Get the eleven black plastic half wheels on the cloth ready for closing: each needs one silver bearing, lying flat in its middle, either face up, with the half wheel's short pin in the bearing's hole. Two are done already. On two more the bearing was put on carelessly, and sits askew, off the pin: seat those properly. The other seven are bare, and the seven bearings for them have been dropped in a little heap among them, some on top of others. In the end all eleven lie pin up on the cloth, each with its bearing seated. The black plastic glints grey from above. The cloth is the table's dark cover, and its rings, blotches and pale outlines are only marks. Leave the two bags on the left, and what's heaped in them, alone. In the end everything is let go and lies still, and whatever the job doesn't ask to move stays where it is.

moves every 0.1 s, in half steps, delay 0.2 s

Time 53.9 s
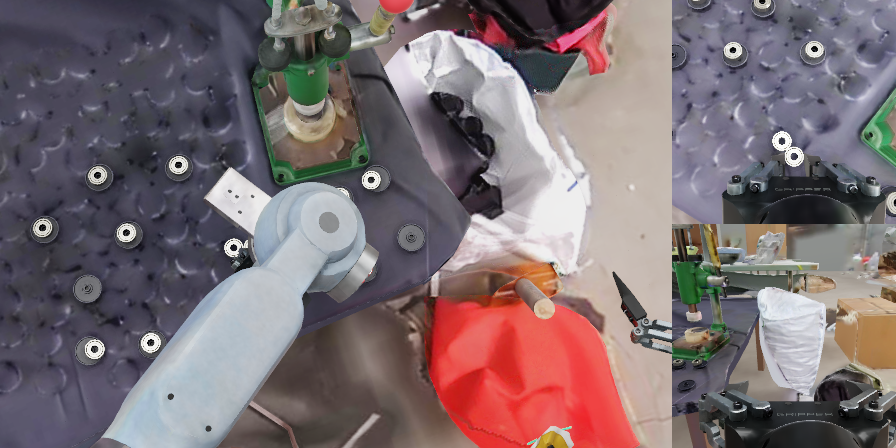C577 R581774311457529586590500545103e647748162 L475800315477596518560500580021e446699231

hold
L500490500500500500506
L500478500
L515464502500504500500
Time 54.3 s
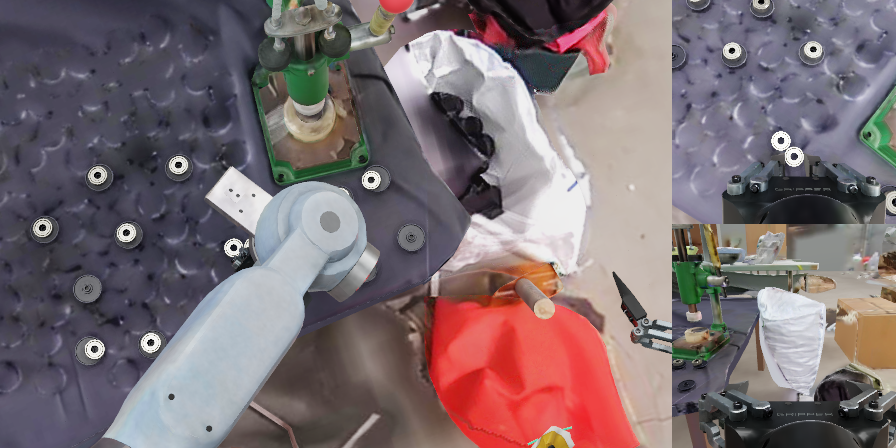C577 R581774311457529586590500545103e647748162 L474800315476596518560500580021e446699231

L528458504500508500500e498500499
L552472507503508499500e511512509
L574490506501506498500
L582500502498506499500
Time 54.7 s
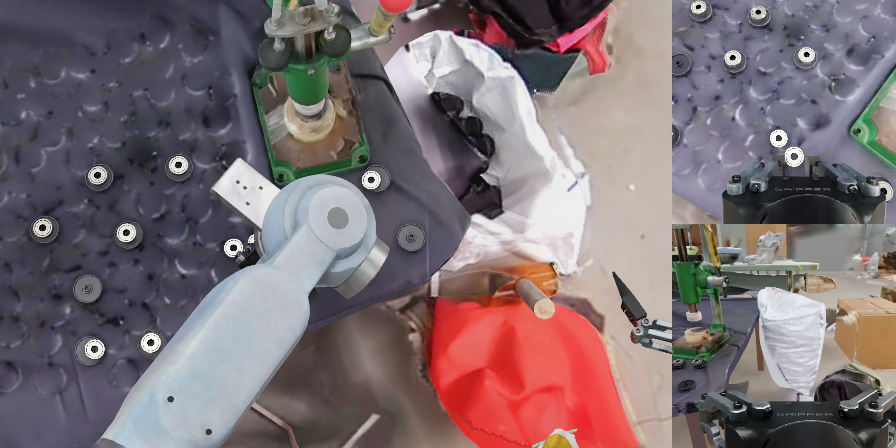C577 R581774311457529586590500545103e647748162 L479793316476595519562500578021e447698232

L577498506501506498500
L575500505501506498500
L576500503500506500500
L578500504500506500500
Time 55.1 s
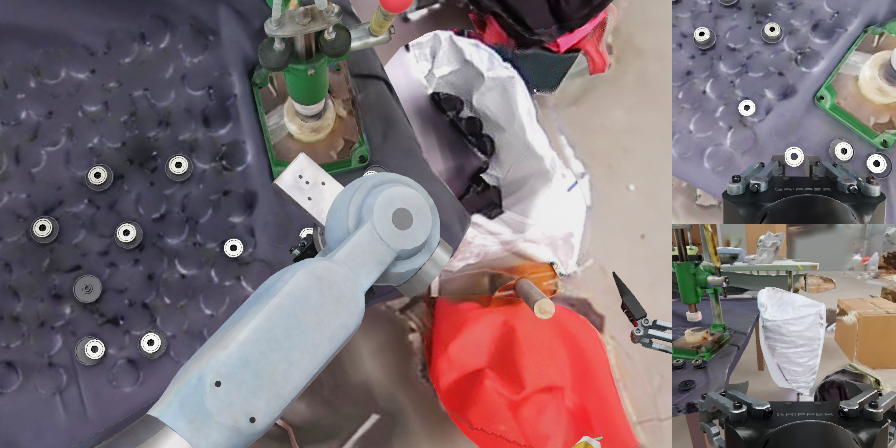C577 R581774311457529586590500545103e647748162 L494793317478596519566500576021e453700238

L575500505500506500500
L563502504
L541502502
L534504502500504500500
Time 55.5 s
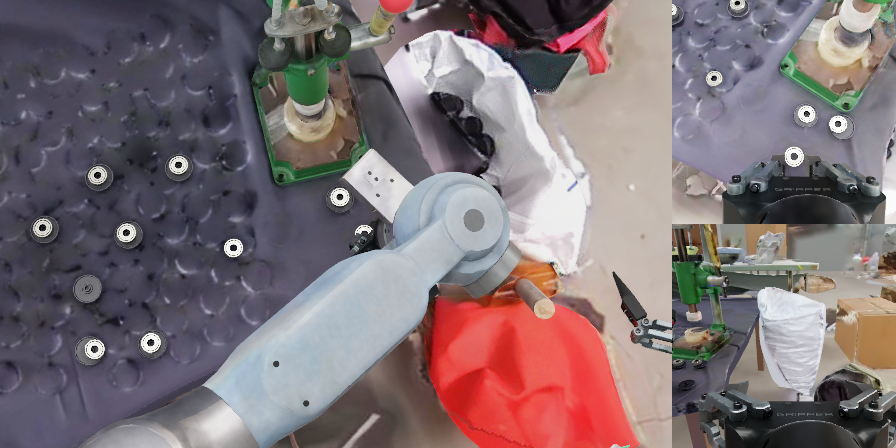C577 R581774311457529586590500545103e647748162 L509793318478596520568500573021e459702244

L531504503
L532504501500504500500
L525502502
L516502501500502500500
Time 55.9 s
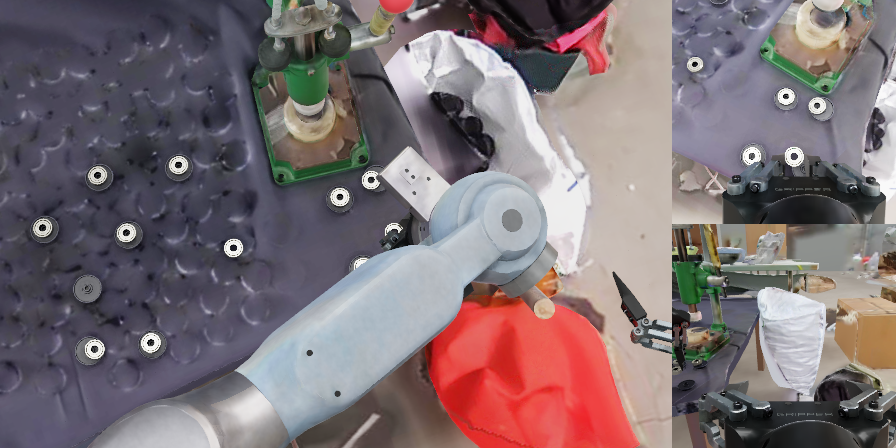C577 R581774311457529586590500545103e647748162 L516793318479596521570500571021e463702247

L512506500500504500500
L507512500
L510514499500504500500
L509512501
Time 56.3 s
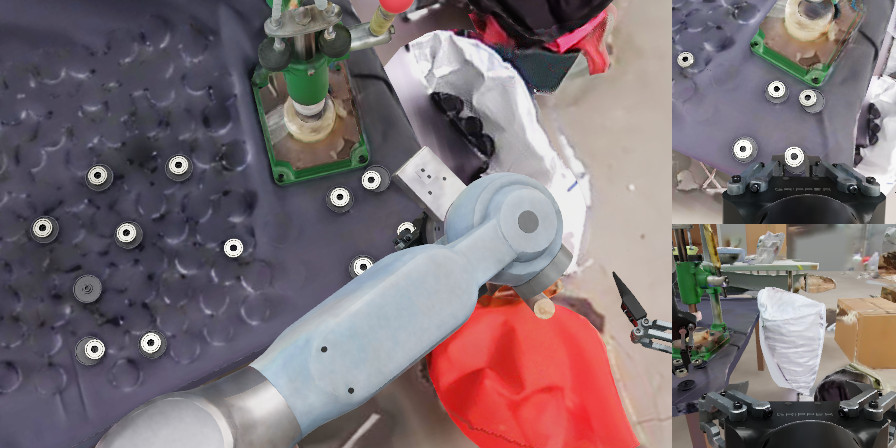C577 R581774311457529586590500545103e647748162 L519794318479596521571500570021e465703248

L504510500500504500500
L502512501
L500508500
L500504500
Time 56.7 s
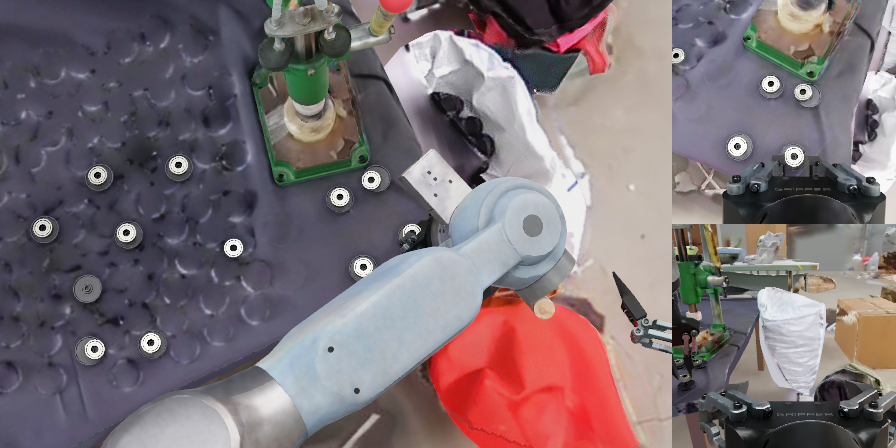C577 R581774311457529586590500545103e647748162 L520796318480596522573500568021e466704248

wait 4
L501502498
L501504498
L501506498
L500504500
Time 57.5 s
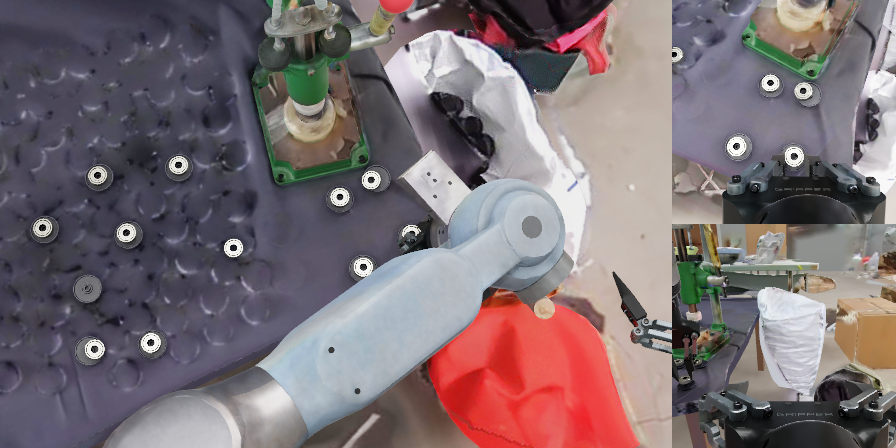C577 R581774311457529586590500545103e647748162 L520797318480596522573500568021e466704248

L498504499
L498504499
L498504499
L498504499
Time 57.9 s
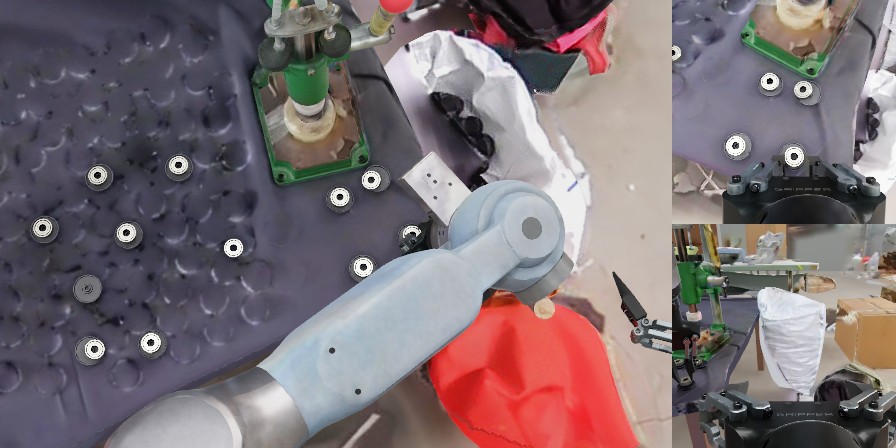C577 R581774311457529586590500545103e647748162 L520798318480596522573500568021e466705248

hold
L500502500
L499502502
hold
hold
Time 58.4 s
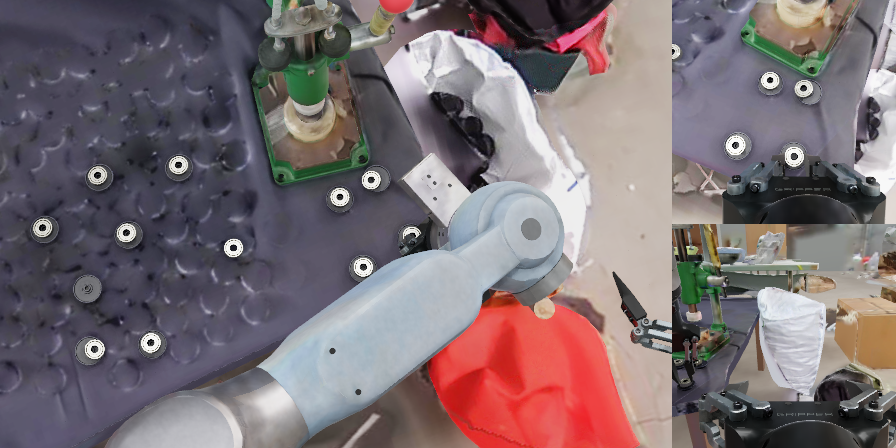C577 R581774311457529586590500545103e647748162 L520798318480596522573500568021e466705248

hold
L498500499500500500514
L498500499500500500506
hold
hold
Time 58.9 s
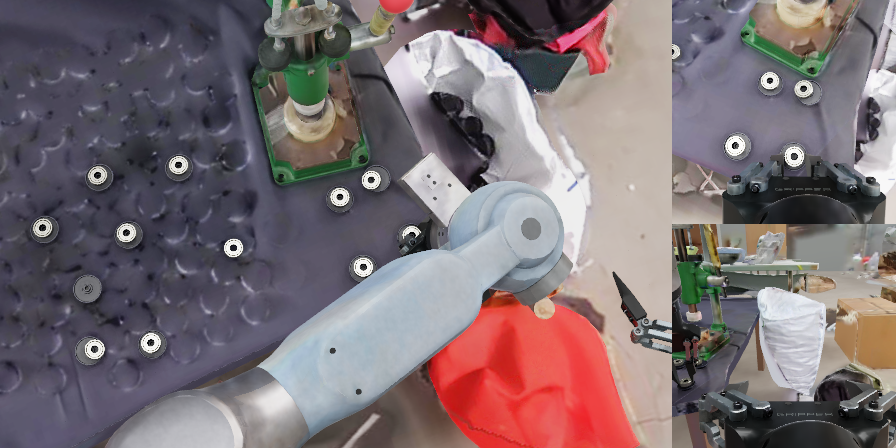C577 R581774311457529586590500545103e647748162 L520798318480596522573500568029e466705248

hold
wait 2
L500490500
L500478500
L488470519505502496500
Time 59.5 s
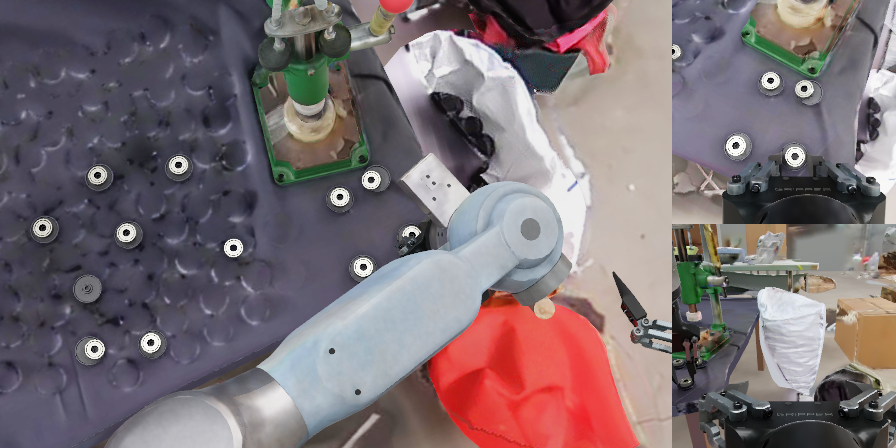C577 R581774311457529586590500545103e647748162 L520798318480596522573500568027e465705247

L478468536509504489500
L466482543507504488500
L468492544507504488500
L477498528504502493500
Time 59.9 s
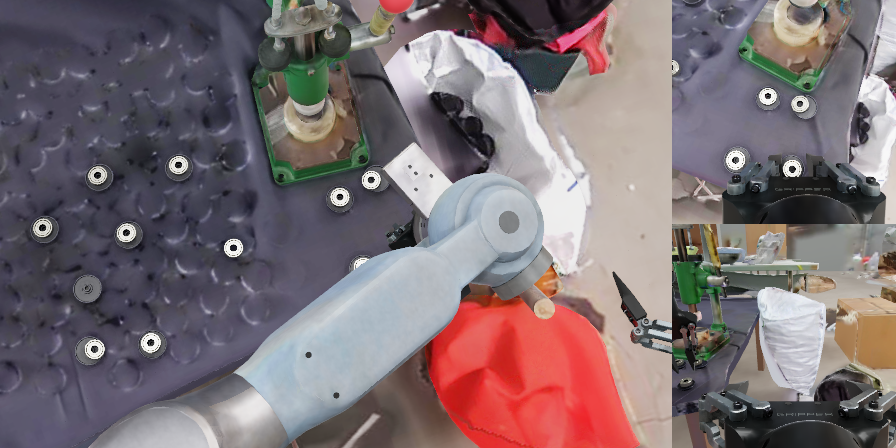C577 R581774311457529586590500545103e647748162 L516794323486595526575493566027e462703245

L477500521503502495500
L484500525504504493500e489518484
L477500526505502496500e489522484
L486502519503500495500
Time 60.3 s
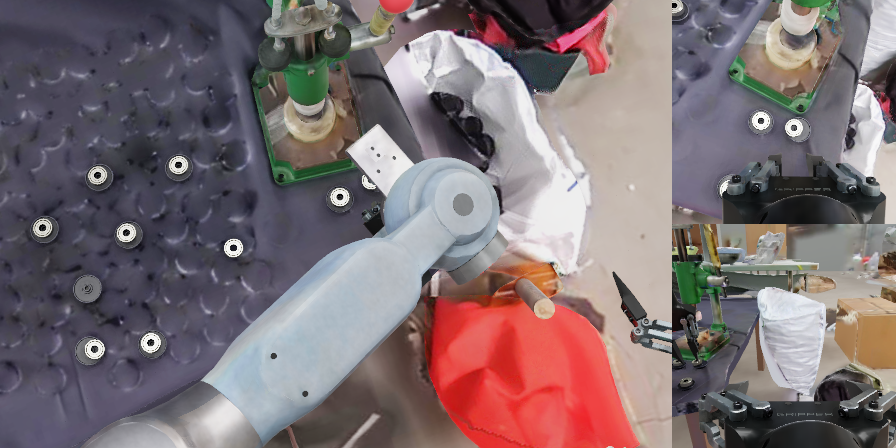C577 R581774311457529586590500545103e647748162 L511793330492595531577486563027e458704242

L494500510
L490500508502500497500
L494502510504502493500
L488502511504502493500
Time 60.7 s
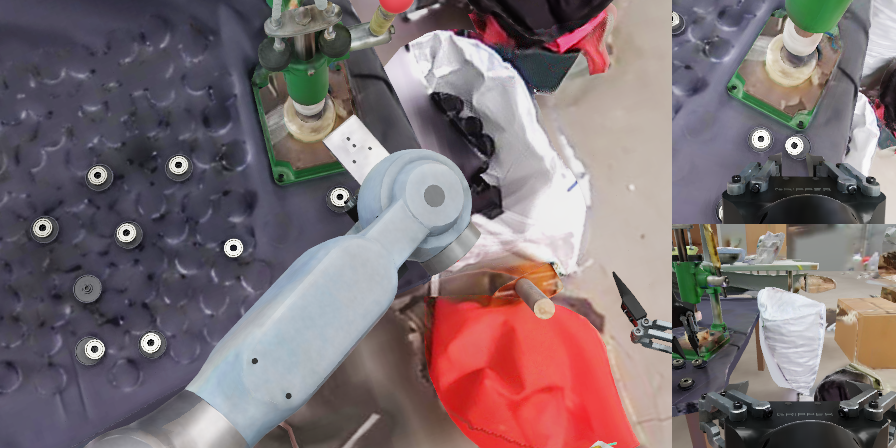C577 R581774311457529586590500545103e647748162 L510793332494595532577483562027e457706240

L491502511503502495500e492520483
L494504510e497524486
L498510503500500496500
L499506502
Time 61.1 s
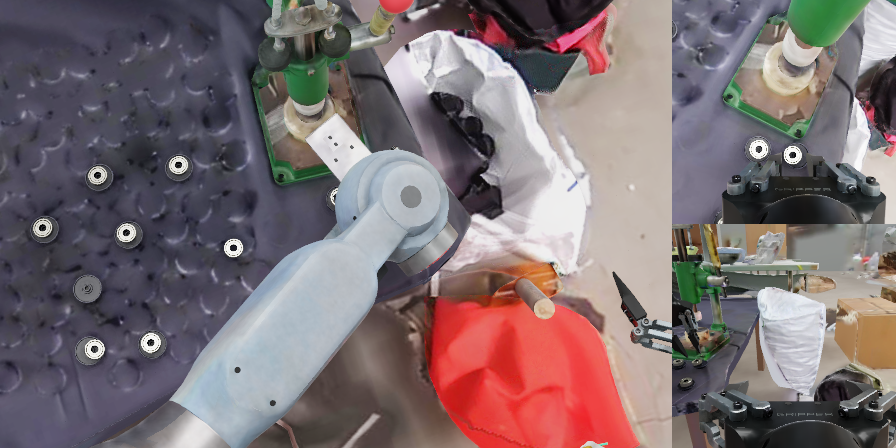C577 R581774311457529586590500545103e647748162 L508794334498594535577479560027e455708238

L497502501
hold
hold
L499506502
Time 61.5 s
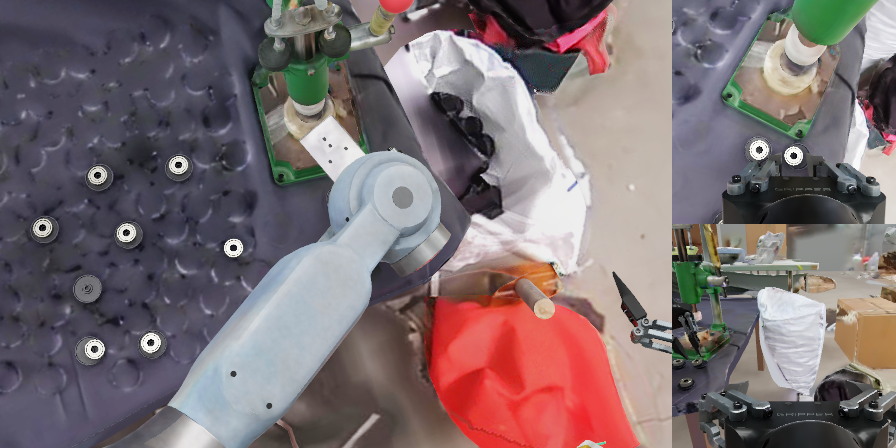C577 R581774311457529586590500545103e647748162 L508795334499594535577478560027e455709237

L501512503
L502514501
L504514500
L503512499
L503510499
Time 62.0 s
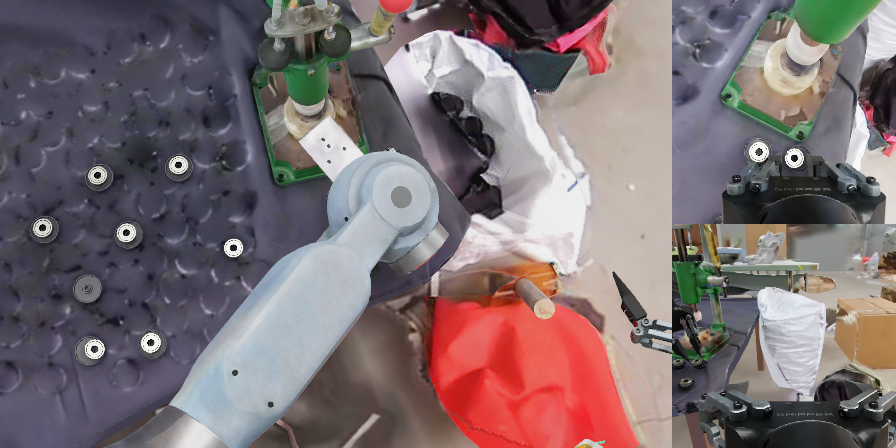C577 R581774311457529586590500545103e647748162 L508797335499594535576478560027e456710237

L503506499e504514498
Le504514498
L504502498500500500489
L503500499500500500489
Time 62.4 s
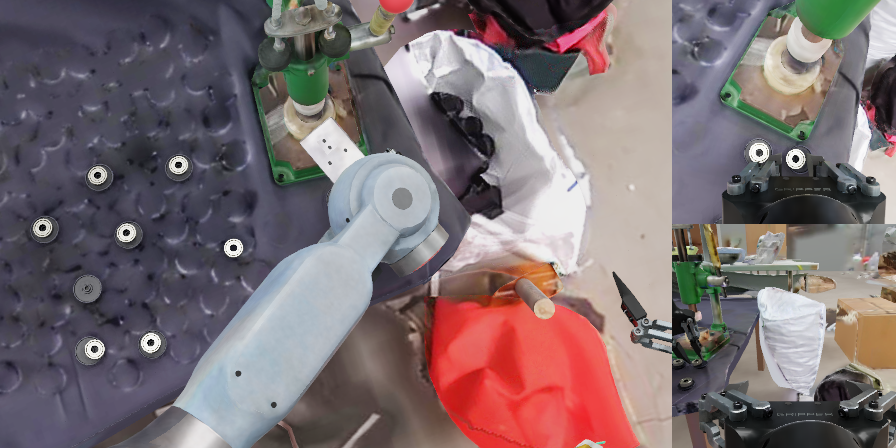C577 R581774311457529586590500545103e647748162 L508798335499594535577478560027e456712237

L503500499500500500493
hold
hold
hold
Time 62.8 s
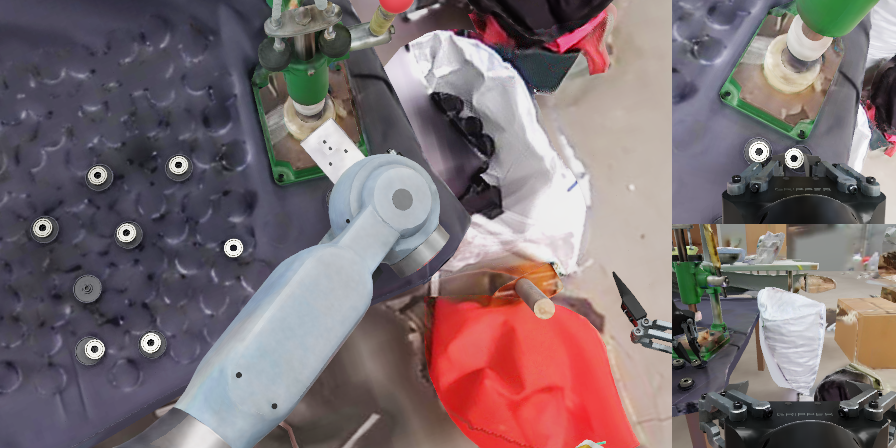C577 R581774311457529586590500545103e647748162 L508798335499594535577478560021e456712237

L501494498500500500506
L498488499
L502486504496500507500
L502488508492500516500
L511494509489502517500
L505500508489500517500
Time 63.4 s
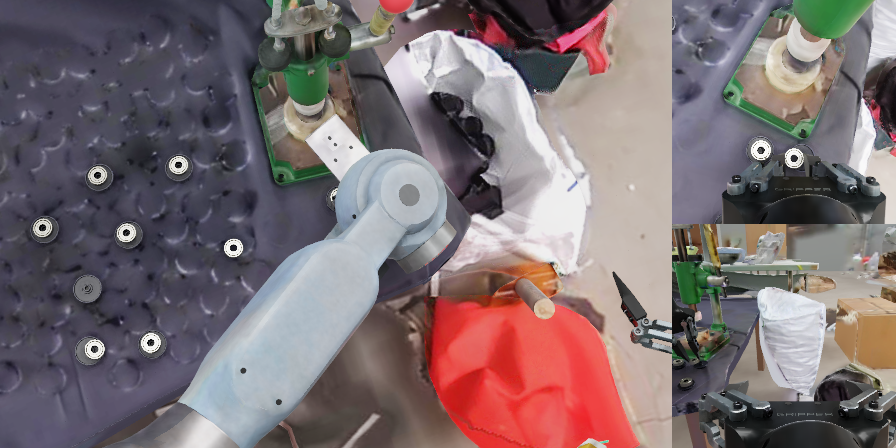C577 R581774311457529586590500545103e647748162 L509796335494595532578484561021e459711240

L497502508489498517500
L500502507489500517500
L497502505494500510500
L495500504
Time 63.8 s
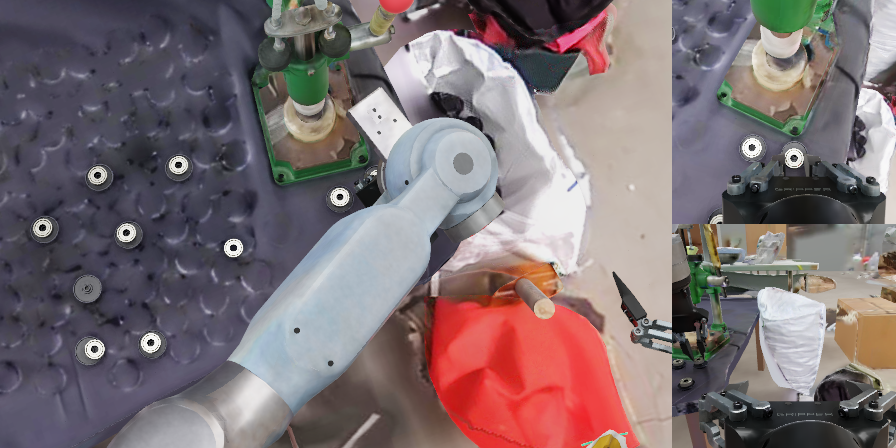C577 R581774311457529586590500545103e647748162 L511797335483596524579499561021e467710247

L492500502
L496500502
L496500502
L497498501
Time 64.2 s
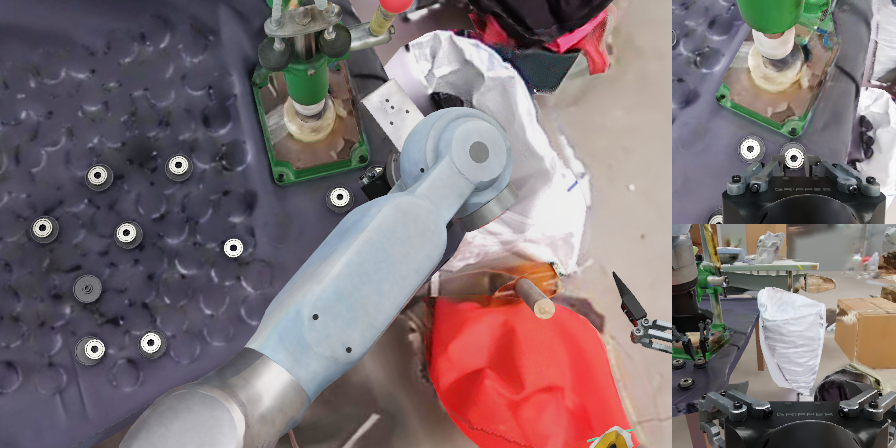C577 R581774311457529586590500545103e647748162 L510797336481596523579500561021e469709249

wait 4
L500502500
L499504502
L499504502
L500506500
L502506501e498486503
L502506501e500484504
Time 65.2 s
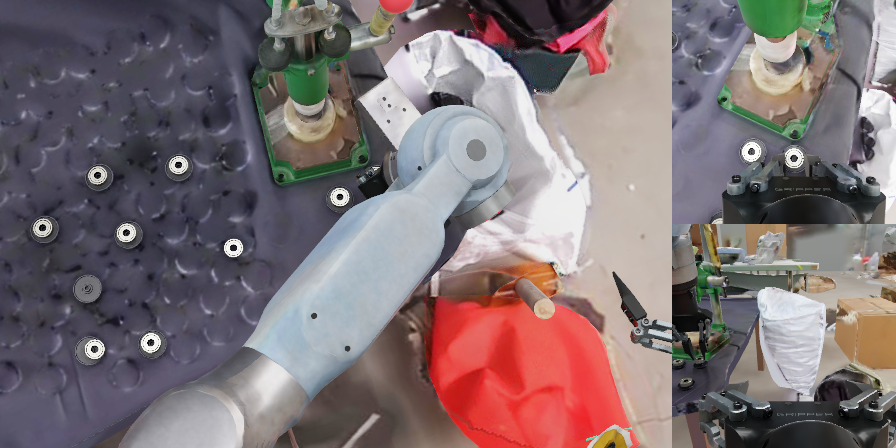C577 R581774311457529586590500545103e647748162 L510797336481596523579501561021e469709249

hold
L500502500
L502502501
L502504501
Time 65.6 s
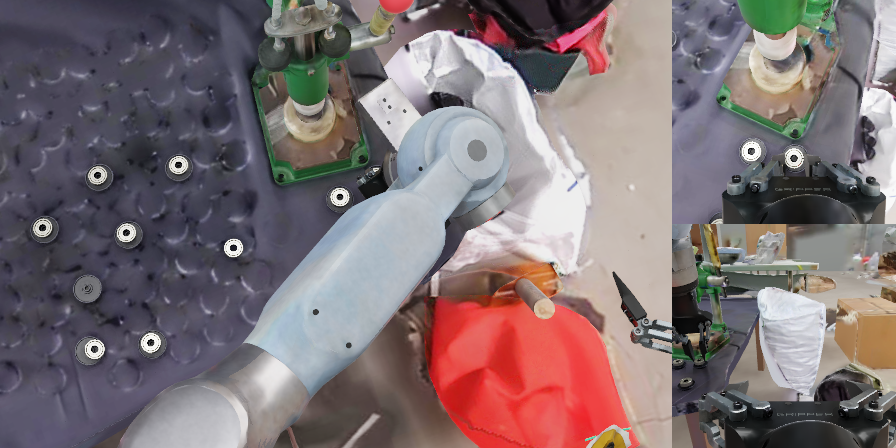C577 R581774311457529586590500545103e647748162 L510798336481596523579501561021e469707250

hold
hold
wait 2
L500502500500500500514
L500500500500500500507
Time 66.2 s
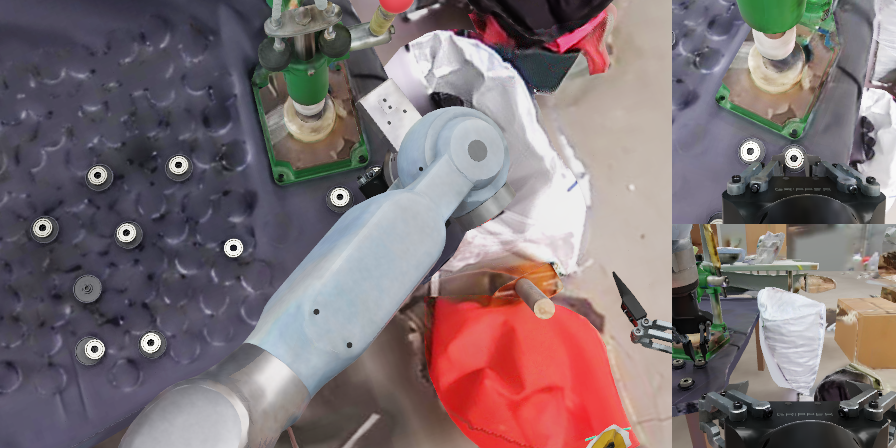C577 R581774311457529586590500545103e647748162 L510798336481596523579501561021e470707250

hold
hold
hold
hold
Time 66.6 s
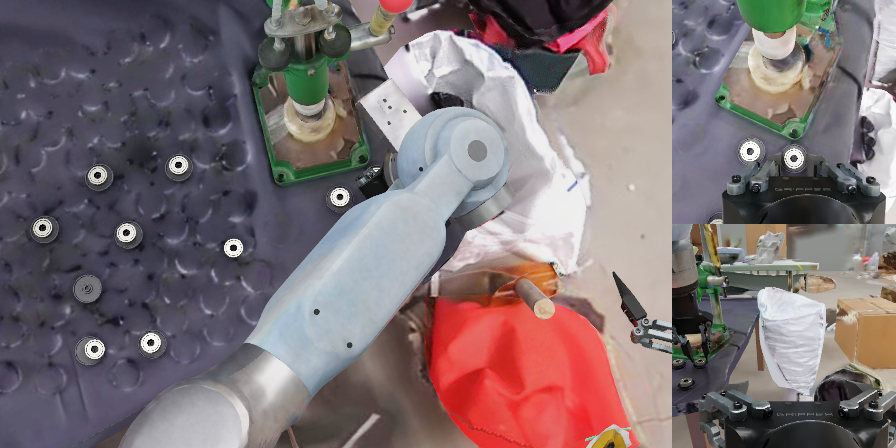C577 R581774311457529586590500545103e647748162 L510798336481596523579500561028e470707250

L500490500
L498478499
L482470491
L465470485
L447482476
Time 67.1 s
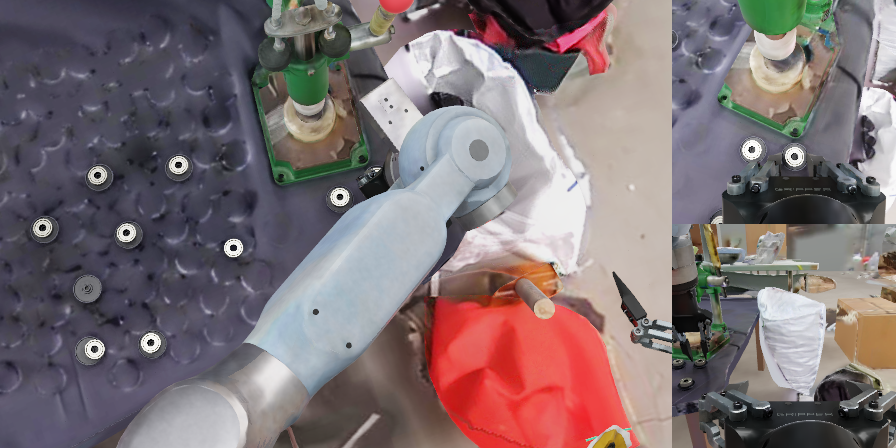C577 R581774311457529586590500545103e647748162 L509795335481596523579501561028e467706248

L441490470
L439496469
L439496469
L438498468
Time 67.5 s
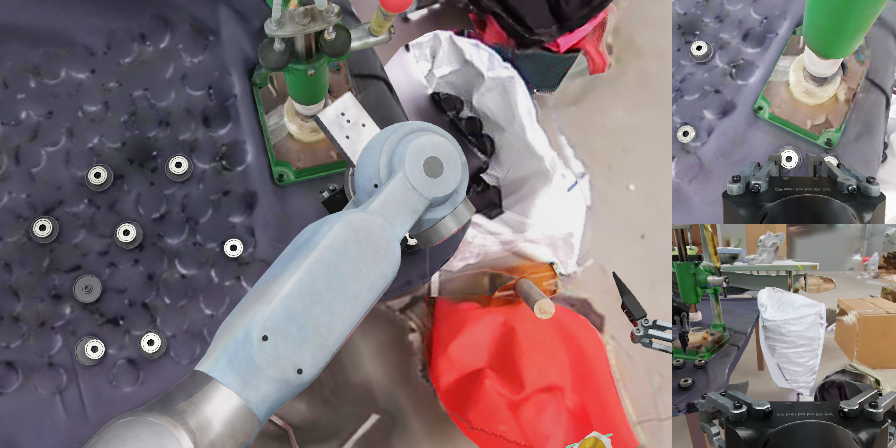C577 R581774311457529586590500545103e647748162 L495793329481596523579501562028e457704241

L438498468
L440498467
L440498467
L444498469
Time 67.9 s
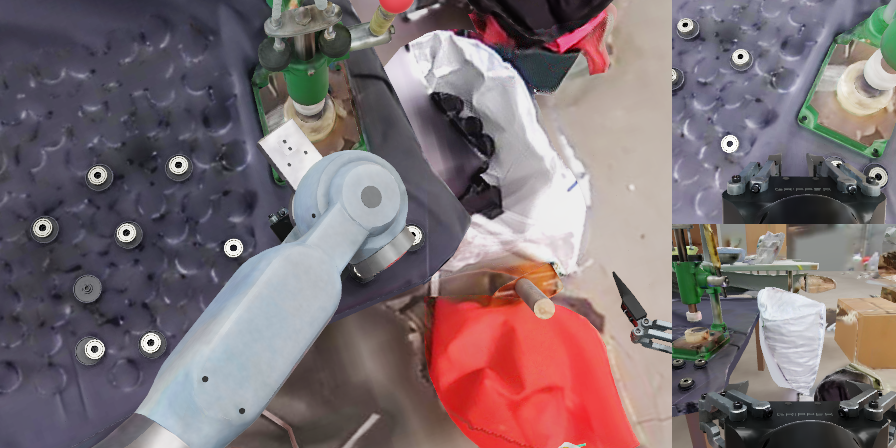C577 R581774311457529586590500545103e647748162 L484793323481596523579501562028e449703233

L465498480
L474500486
L474500486
L467502484
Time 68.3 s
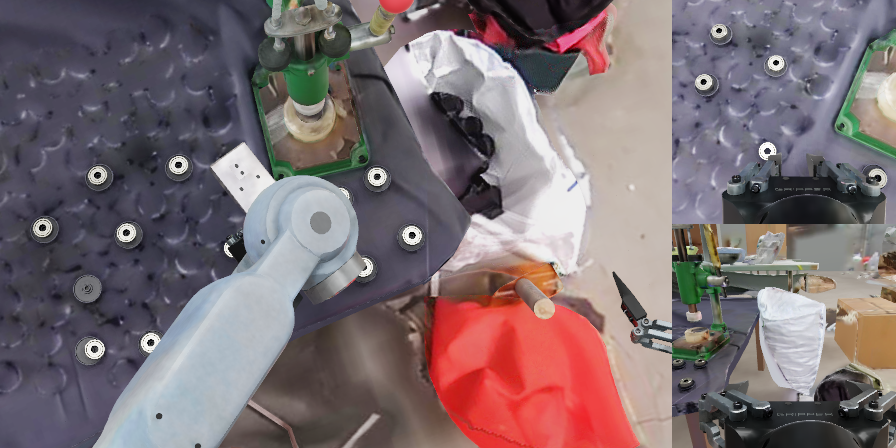C577 R581774311457529586590500545103e647748162 L476793319482596523579500561028e444701226

L477502488
L486500491
L490504494
L492508495
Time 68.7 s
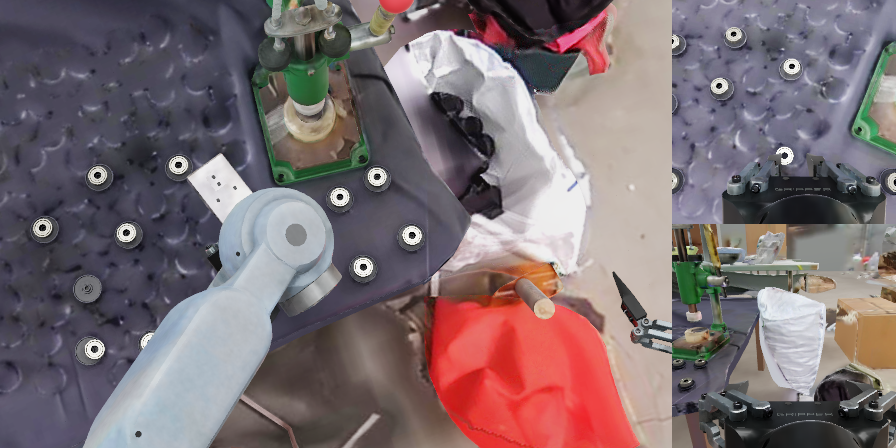C577 R581774311457529586590500545103e647748162 L470794316481595523579500562028e441701223

L491512492
L493510493
L495510497
L497512498
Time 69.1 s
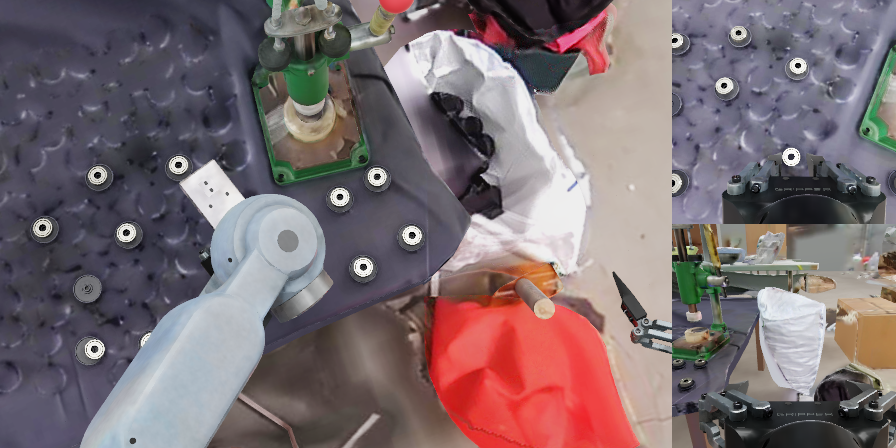C577 R581774311457529586590500545103e647748162 L469795315481595523579500562028e441701222

L497508498
L499504497
hold
hold
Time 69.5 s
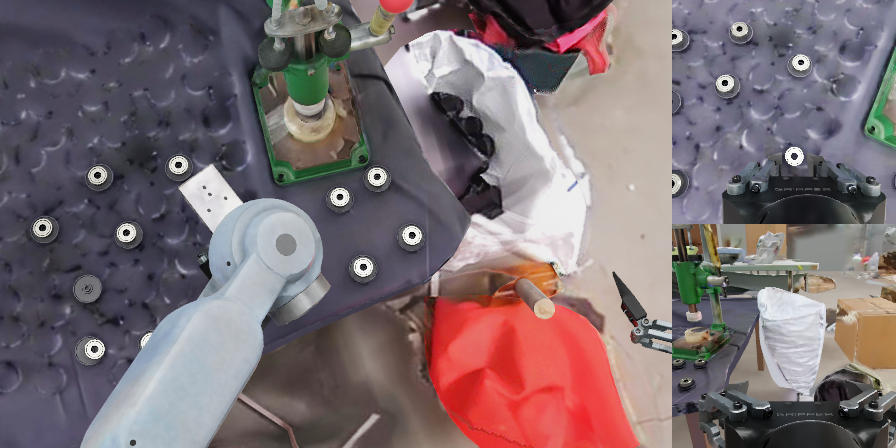C577 R581774311457529586590500545103e647748162 L469797315481596523579501561028e441702222

L499506502
L499512502
L500516500
L500514500
L500510500
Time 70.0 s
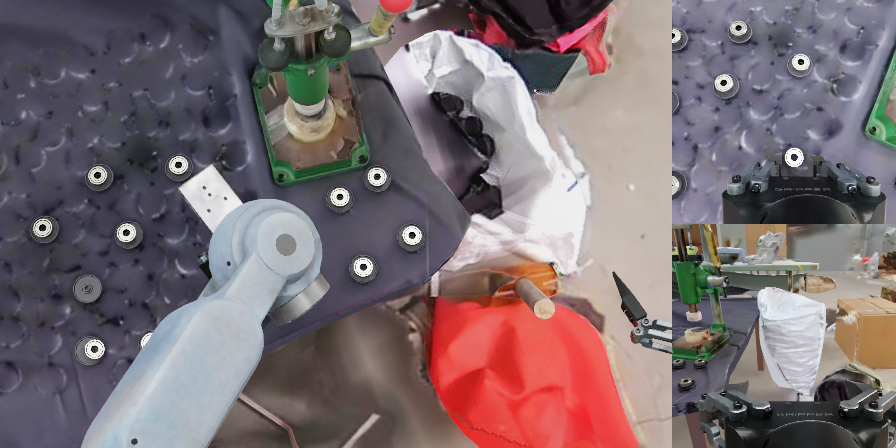C577 R581774311457529586590500545103e647748162 L469799315481595523579500561028e441702222

L500506500
L500504500
hold
L500502500501500498489
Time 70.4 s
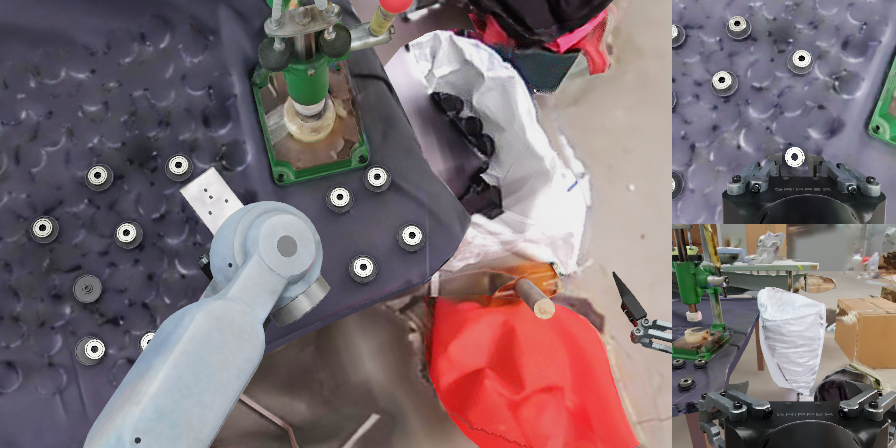C577 R581774311457529586590500545103e647748162 L469800315481596523579501561028e441703222

L500502500501500498489
L498500499500500500492
hold
hold
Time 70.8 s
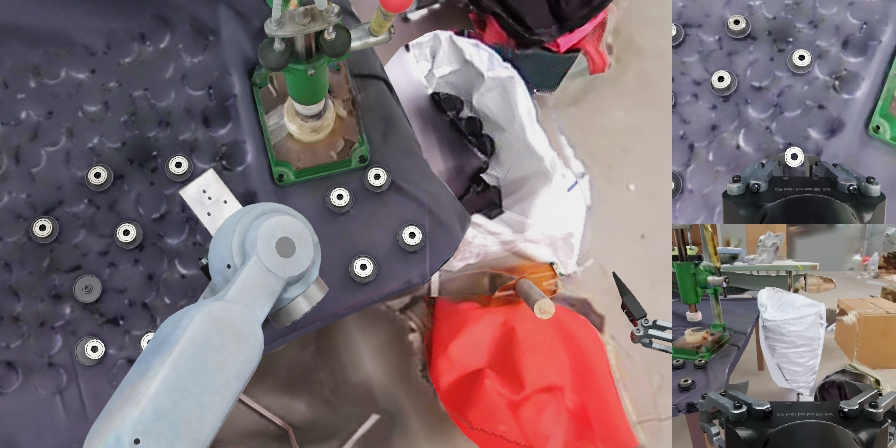C577 R581774311457529586590500545103e647748162 L469800315482596523579500561021e441703222

hold
L500488500500500500506
L500478500
L487464499
L474458496
L450470490
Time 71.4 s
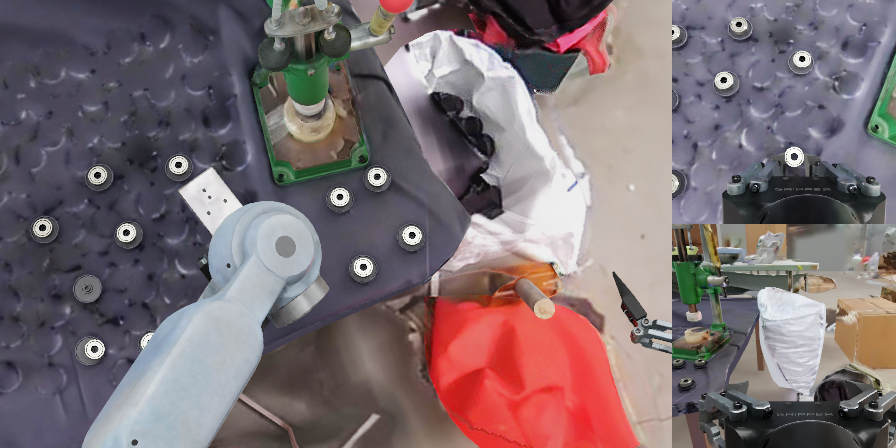C577 R581774311457529586590500545103e647748162 L467796314482596523579500561021e439701219

L436486486
L433496482
L433498482
L431498482
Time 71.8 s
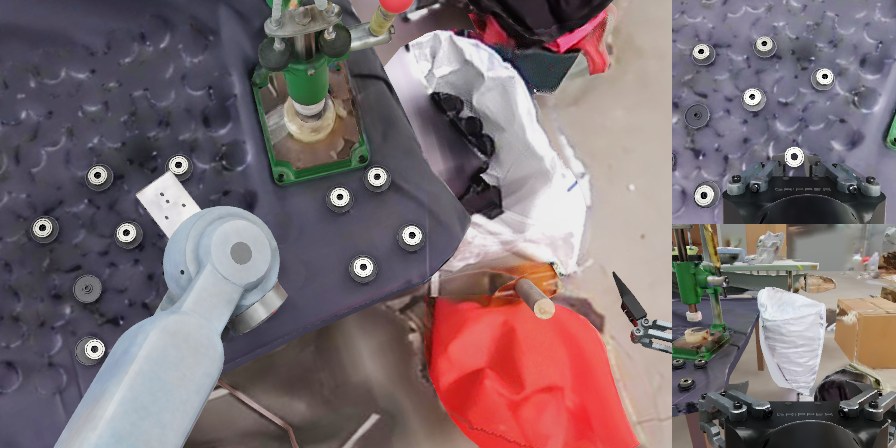C577 R581774311457529586590500545103e647748162 L457793312482596523579500561021e436699214

L431498482
L431498482
L431500482
L433500482
